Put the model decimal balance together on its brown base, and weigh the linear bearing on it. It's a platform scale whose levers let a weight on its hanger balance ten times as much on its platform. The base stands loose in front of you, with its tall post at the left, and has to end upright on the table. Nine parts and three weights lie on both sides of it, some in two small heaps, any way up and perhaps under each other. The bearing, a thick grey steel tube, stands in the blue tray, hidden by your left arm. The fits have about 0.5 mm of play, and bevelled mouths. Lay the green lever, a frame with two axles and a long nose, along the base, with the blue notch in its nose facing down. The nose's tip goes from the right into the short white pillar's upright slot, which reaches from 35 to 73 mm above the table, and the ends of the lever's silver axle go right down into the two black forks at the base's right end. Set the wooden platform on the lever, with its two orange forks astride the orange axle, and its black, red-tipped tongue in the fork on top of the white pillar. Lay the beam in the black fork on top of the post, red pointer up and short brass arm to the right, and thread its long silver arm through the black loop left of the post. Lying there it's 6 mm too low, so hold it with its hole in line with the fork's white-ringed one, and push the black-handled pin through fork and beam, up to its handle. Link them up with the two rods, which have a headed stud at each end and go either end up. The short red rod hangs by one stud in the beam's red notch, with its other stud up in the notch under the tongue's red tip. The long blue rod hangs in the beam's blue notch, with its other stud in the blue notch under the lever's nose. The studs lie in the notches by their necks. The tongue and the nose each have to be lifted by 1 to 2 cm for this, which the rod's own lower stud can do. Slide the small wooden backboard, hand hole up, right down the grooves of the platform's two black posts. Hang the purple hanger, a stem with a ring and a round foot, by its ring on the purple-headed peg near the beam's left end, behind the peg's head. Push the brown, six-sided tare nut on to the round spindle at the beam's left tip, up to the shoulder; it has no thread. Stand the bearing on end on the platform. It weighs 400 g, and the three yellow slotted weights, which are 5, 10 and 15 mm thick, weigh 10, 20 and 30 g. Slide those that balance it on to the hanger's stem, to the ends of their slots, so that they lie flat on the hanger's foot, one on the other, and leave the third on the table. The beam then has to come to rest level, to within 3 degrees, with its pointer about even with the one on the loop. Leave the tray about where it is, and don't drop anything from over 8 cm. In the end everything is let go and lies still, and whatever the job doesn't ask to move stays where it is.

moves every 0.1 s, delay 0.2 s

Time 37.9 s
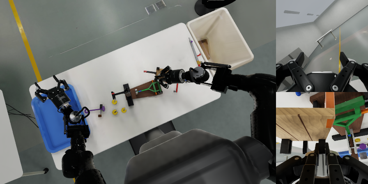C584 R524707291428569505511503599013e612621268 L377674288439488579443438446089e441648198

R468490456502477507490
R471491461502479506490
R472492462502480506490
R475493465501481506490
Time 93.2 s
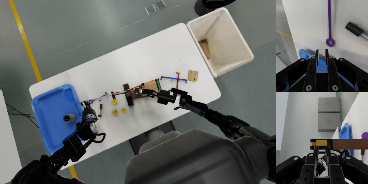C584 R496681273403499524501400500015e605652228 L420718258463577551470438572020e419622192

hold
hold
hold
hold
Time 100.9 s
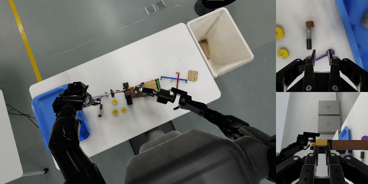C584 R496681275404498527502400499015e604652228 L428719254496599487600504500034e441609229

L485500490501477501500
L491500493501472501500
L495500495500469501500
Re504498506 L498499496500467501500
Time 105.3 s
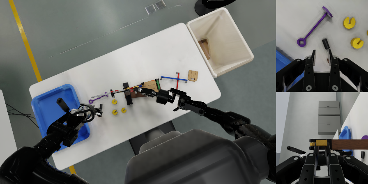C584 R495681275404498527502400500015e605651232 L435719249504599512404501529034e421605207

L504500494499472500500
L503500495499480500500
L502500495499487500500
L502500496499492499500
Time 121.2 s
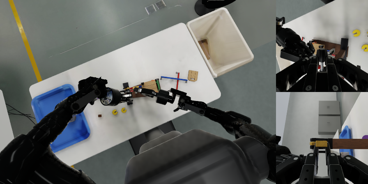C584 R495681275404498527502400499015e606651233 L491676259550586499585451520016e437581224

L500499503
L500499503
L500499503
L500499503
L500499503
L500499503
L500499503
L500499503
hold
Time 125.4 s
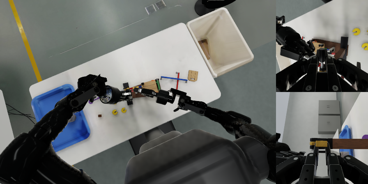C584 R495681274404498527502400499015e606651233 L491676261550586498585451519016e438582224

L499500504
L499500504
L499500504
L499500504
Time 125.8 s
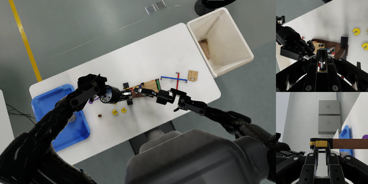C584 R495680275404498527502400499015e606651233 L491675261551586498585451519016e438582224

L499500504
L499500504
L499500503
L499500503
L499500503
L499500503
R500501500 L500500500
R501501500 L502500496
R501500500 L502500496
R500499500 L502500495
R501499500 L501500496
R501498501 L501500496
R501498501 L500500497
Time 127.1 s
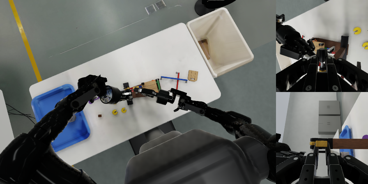C584 R496680274404498527502400499015e606651233 L491676262550586500585451520016e438582224

R502498501 L500500497
R502499501 L499500498
R502500502
R501501502 L499500500
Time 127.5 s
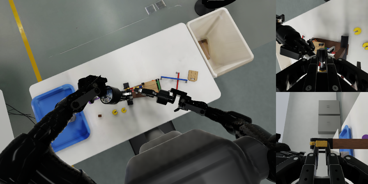C584 R496680274404498527501400499015e607651233 L492676261551586500585450520016e437582224

R500501502
R499501502
R498500502 L499500501
R498500502 L499500502
R498499502 L499501502
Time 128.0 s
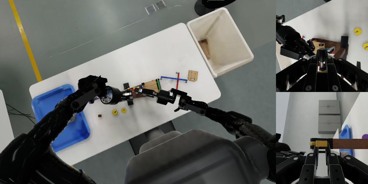C584 R496680274404498526502400499015e607650233 L492675261551586499585450520016e437582224

R499498502 L499501502
R500498502 L499501503
R501498502 L499501503
R501499503 L499501502
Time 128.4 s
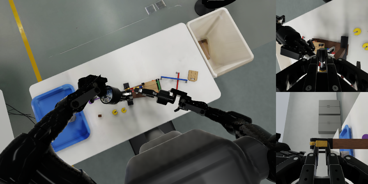C584 R496680274404498526502400499015e607651233 L491675261551586499585451519016e438582224

R501500502 L499500502
R501501502
R500500502 L499500501
R500500502 L499500501
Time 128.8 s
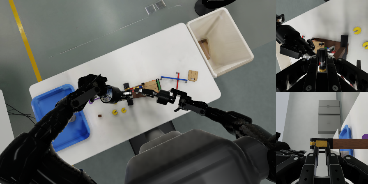C584 R496680274404498526501400499015e607650233 L491675262550586499585451519016e438582224

R500500502
R500500502
R499500502
R499500502
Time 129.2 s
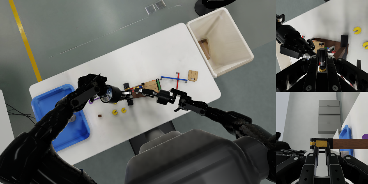C584 R496680274404498527502400499015e607650233 L491675262551586499585451520016e438582225

R500499502
R500499502
hold
hold
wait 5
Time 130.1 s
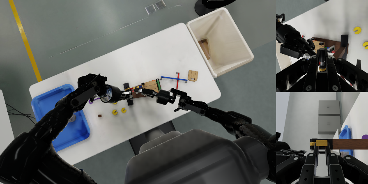C584 R496681274404498527501400499016e606651233 L491675262551586499585451520016e438582225

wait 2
L500500500500500500514
L500500500500500500514
L500500500500500500512
hold
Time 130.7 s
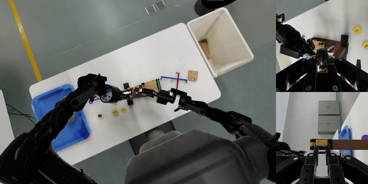C584 R496681275404499527501400499016e607650233 L491675263551586500585450520026e438582225

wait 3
L502500493
L503500488
L503500488
L502500486
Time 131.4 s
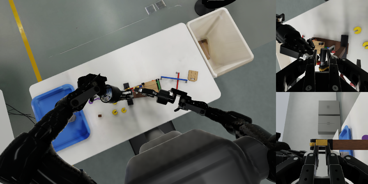C584 R496680275404498527501400499016e607650233 L492675262551586499585450520028e438582224

L502499486
L502499487
L501499488
L501499488
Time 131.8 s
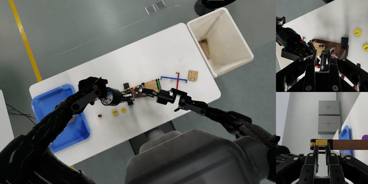C584 R496680275404498527502400499016e607650233 L492675259551586500585450519028e437581223

L501499489
L501499489
L501499491
L500499493
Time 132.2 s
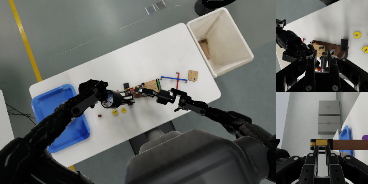C584 R496680275404498527502400499015e607650233 L493675256551586499585450519028e436580222

L500500496
L500500497
hold
hold
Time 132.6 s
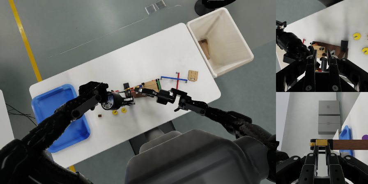C584 R496680275404498527502400499015e607650233 L493674255551586499585450519028e436579221

hold
hold
hold
hold
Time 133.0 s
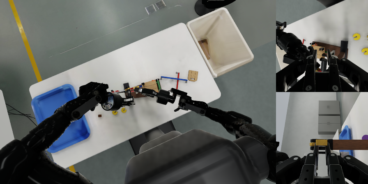C584 R496680275404498527502400499015e607650233 L493675255551586499585451520028e435579221

R500500500500500499514 L500500501500500500472
R500501500500500499512 L500500501500500500472
R500501499500500499510 L500500501500500500484
R499502498
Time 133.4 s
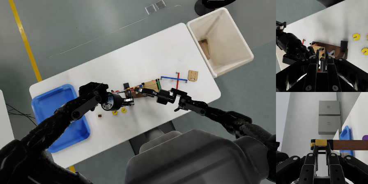C584 R496680275404498527502400499025e607650233 L493675255551586499585451520000e435579221

R499502498
R499502498
R500502498
R507502496 L500500501
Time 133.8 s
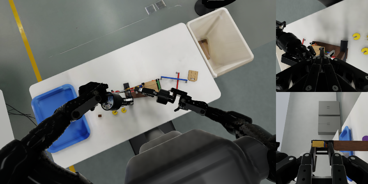C584 R496680275404499527501400499026e607650233 L493675255550586500585451520000e436579221

R515501494 L499500504
R529501491 L499499504
R540500488 L499499504
R535499489 L500500504
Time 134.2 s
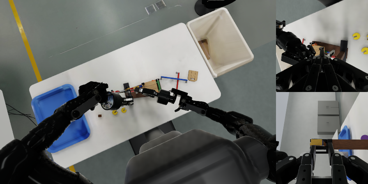C584 R498681274404499527500400499026e609650232 L493674256550586500585451520000e436579221

R527498492 L501500504
R518498495 L501501504
R511498497 L501502503
R507498498 L500501503
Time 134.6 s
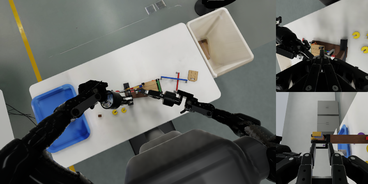C584 R505681272404500527500400499026e614648230 L492674257550587500585451520000e436579222

R504498499e500501492 L499500503
R502498500e499502492 L499499504
L500498504
L501499505
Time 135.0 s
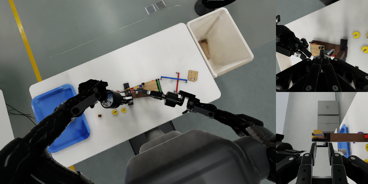C584 R507681271404499527500400499026e615648229 L492675257550586499585451520000e436580222

R498499500 L502500506
R498500500 L501500506
L500500507
L499500507
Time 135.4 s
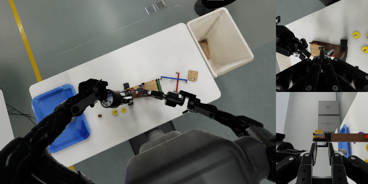C584 R507680271404498527501400499026e615648228 L492675257550586498585451519000e437580223

R499502501e497502495 L499499508
R500502501e497502495 L499499508
R501502501 L499499508
R501502500 L499499508
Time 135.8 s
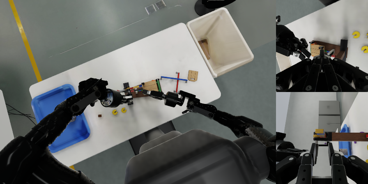C584 R506680272404498527501400499026e615649227 L492675258550586498585451520000e437580223

L500499507
L500499506
L500499505
L501499500
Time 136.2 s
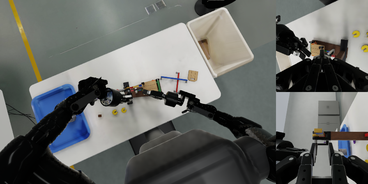C584 R507681272404499527501400499026e614649226 L492675259550587498585451520000e437580223

L502499495
L505503484
L507508474
L507512465
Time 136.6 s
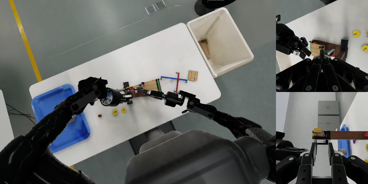C584 R507681272404499527501400499026e614649226 L492675258551586500585451520000e436580222

L507514462
L506515463
L505512469
Re497502496 L505511472
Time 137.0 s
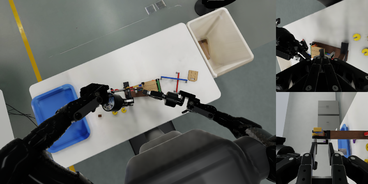C584 R507681271404499527501400499026e614649226 L494677252550586500585450520000e435580221

Re497502495 L504510475
L504509478
L503508480
L503507482
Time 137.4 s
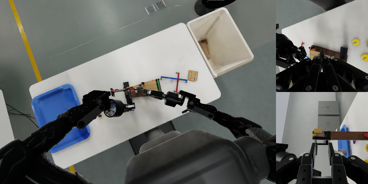C584 R507680272404499527501400499026e614649225 L495679247550586500585450519000e433581220

L502506484
L502506485
L502506486
L502505486
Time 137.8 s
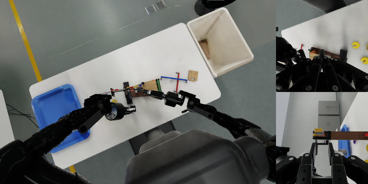C584 R507680272404499527501400499026e614649225 L496681244550586500585450519000e433581219

L501504488
L501503490
L500502492
L500502493
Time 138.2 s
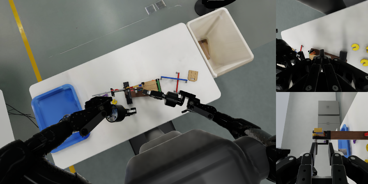C584 R507681272404499527501400499026e614649224 L496682243550586500585450519000e432581219

L500502494
L500501494
L500501495
L500501496
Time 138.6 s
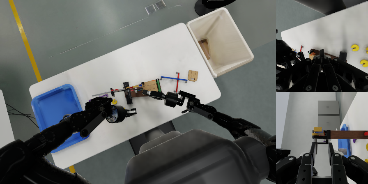C584 R507681271404499527501400500026e614649224 L496682242550586500585450520000e432582219

L500500498
hold
hold
hold
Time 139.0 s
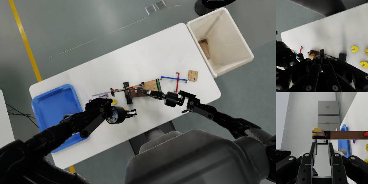C584 R507681271404499527501400499026e614649225 L496682241551586499585450520000e432582219

hold
L498497505
L497494509
L497491512
L496488515
L497486516
L497485517
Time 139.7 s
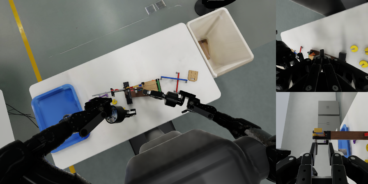C584 R507680272404499527501400499026e614649225 L496681242550586499585451520000e432581219

L497485517
L497484518
L497484518
L497484518
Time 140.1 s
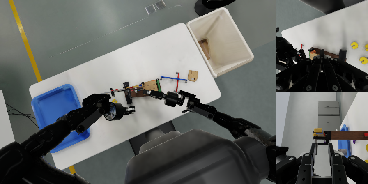C584 R507680272404499527501400499026e614649225 L494678246550586499585451520000e433579219

L497484517
L497485517
L497485518
L497485518
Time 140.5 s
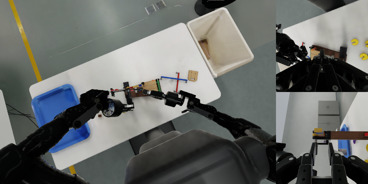C584 R507680272404499527501400499026e614649225 L493675249550586499585451520000e434578219

L497488519
L496490520
L497497517
L498503515
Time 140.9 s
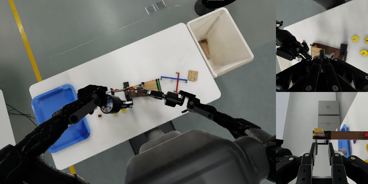C584 R507680272404499527501400499026e614649225 L492672253550586499585451520000e435577219

L498507514
L499510513
L500509512
L501506510
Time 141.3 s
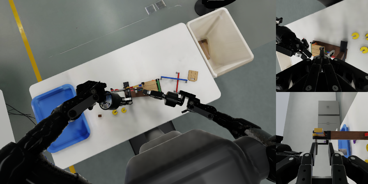C584 R507680272404499527501400499026e614649225 L491673257550586500585451520000e436578221

L501505507
L500503506
L499501505
L499500504
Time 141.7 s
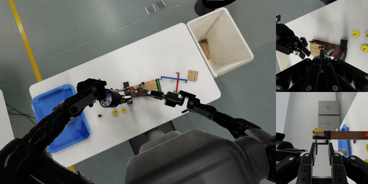C584 R507680272404499527501400499026e614649225 L491675258550586500585451520000e436580222

L500498504
L501498504
L502499505
L503500506
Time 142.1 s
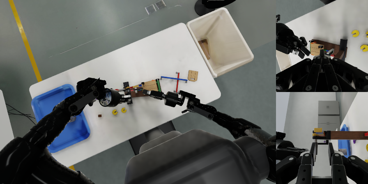C584 R507680272404499527501400499026e614649225 L491675259550586499585451520000e436580222

L502500506
L501499506
L500499507
L500499508
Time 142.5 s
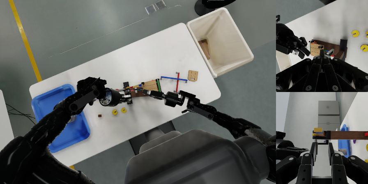C584 R507680272404499527501400499026e614649225 L491675259550586498585451520000e437581223

L500499509
L500498509
L501498509
L501499506
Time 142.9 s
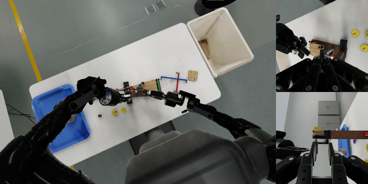C584 R507680272404499527501400499026e614649225 L490675260550586499585451520000e437581223

L501499505
L501499504
L502499503
L502499502
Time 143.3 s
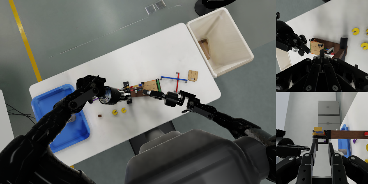C584 R507680272404499527501400499026e614649225 L490675261550587499585451520000e437581223

L503499497
L504499493
L505499483
L506499474
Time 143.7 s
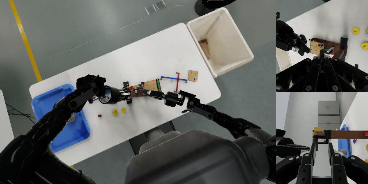C584 R507680272404499527501400499026e614649225 L490675261550586499585451520000e437581223

L506499468
L505500465
L505500465
L503500472
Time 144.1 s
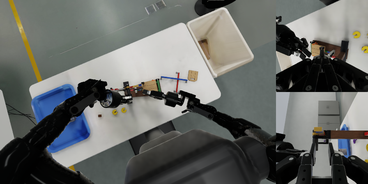C584 R507680272404499527501400499026e614649225 L492675255551586499584450520000e435580221

L503500475
L502500478
L502500481
L501500483
